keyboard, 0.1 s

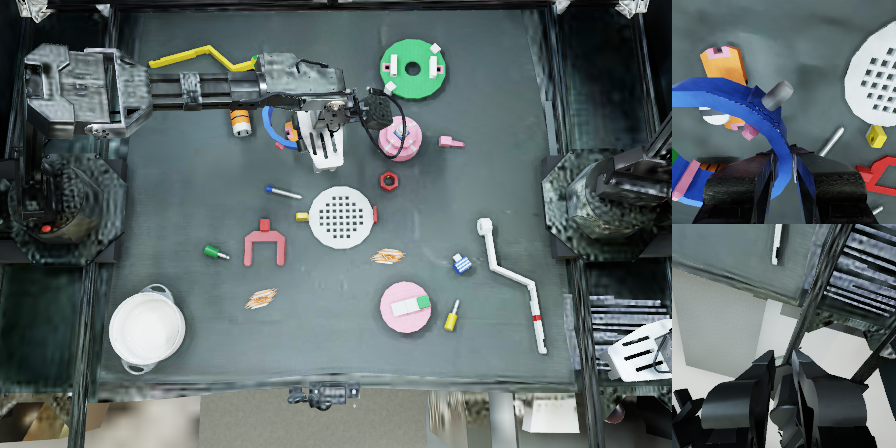R 398 806 -3, -6 97 -25, 96 13 25, 13. L -53 903 364, -19 98 3, 20 7 -98, 7. Camera 990, 0 97 24, 100 0 0

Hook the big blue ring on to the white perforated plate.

R> x1 L> d2 f1 s3 q4 l1 x7
